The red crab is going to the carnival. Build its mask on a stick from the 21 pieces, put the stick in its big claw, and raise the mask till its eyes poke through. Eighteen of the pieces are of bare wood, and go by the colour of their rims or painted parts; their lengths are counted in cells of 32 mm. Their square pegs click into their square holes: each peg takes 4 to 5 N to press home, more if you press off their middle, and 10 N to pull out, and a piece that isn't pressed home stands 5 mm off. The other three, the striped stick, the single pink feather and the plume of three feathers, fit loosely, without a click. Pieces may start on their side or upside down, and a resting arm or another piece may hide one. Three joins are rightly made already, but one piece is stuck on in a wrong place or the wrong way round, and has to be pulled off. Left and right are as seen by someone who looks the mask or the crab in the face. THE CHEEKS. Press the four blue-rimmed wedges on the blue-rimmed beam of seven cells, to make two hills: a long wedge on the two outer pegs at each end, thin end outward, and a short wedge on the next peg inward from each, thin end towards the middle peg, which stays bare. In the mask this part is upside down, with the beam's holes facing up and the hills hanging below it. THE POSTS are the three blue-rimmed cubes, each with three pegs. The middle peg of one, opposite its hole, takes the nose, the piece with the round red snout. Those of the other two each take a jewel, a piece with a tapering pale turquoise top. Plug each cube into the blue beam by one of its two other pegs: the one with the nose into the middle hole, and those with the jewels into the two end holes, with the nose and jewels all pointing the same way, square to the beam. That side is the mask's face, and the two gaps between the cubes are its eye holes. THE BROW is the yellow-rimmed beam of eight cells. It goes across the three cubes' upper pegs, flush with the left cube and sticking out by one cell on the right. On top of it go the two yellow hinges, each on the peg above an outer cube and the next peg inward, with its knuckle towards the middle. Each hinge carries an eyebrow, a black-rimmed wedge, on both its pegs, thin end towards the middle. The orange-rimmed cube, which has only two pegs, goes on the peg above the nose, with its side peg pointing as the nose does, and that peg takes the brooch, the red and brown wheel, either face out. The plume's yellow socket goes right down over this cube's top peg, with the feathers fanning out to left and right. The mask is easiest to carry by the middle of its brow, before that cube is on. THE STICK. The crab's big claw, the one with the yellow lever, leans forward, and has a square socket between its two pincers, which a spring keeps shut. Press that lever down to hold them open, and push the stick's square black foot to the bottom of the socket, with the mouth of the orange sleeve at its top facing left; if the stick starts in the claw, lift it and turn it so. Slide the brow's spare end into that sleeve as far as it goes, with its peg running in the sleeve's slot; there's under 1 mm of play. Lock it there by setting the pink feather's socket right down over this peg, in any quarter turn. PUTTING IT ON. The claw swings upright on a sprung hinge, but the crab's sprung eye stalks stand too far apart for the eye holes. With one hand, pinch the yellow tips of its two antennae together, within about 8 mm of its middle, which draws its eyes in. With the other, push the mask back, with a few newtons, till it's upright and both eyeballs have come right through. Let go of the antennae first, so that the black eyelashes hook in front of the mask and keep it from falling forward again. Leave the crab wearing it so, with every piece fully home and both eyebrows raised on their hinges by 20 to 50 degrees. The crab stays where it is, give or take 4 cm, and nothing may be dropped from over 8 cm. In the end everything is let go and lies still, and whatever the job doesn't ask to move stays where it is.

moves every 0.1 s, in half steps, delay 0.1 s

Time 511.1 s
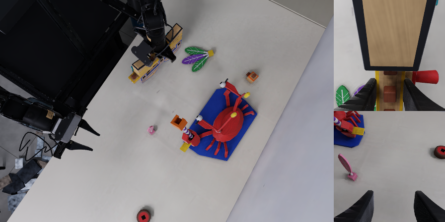C578 R446684265571562467458498409042 L494706348500600498429501570031

R502484499496500495500 L499470488490500500490
R503484500498500494500 L499470488490500500490
R503484500498500494500 L499470488490500500490
R503484500498498494500 L499472488490500500490
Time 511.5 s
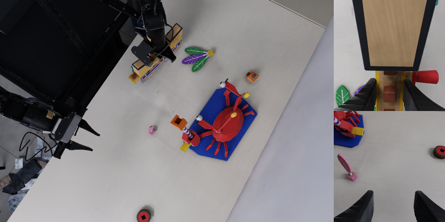C578 R446684265571562466458498409042 L494706348500600498429502570031

R504484499498498494500 L497476490492500499490
R503484500496498495500 L497484492
R503484500498500494500 L499490496
R504484499498500494500 L499490496
